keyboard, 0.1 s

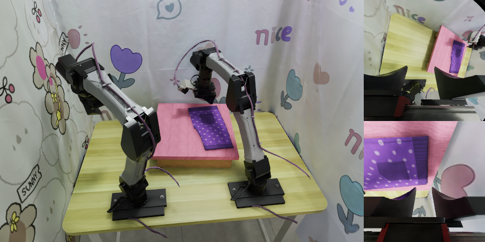R 135 681 969, -4 99 11, -15 -12 98, 45. L -267 538 718, 8 72 69, 90 -35 25, 80. Camera 841, 0 65 76, 100 0 0

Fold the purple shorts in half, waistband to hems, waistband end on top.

-
